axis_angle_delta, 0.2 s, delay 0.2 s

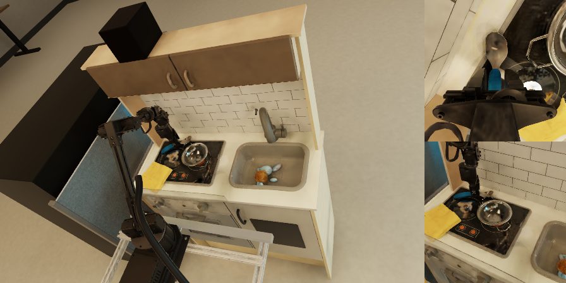R 389 144 100, 0 1 -100, -84 -54 -1, 27. Camera -192 -502 840, 55 46 -70, 30 -89 -35

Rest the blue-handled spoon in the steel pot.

position: -0.1 0.2 -1.5; rotation: -0.15 0.30 0.94 0.2; gripper: 0.0
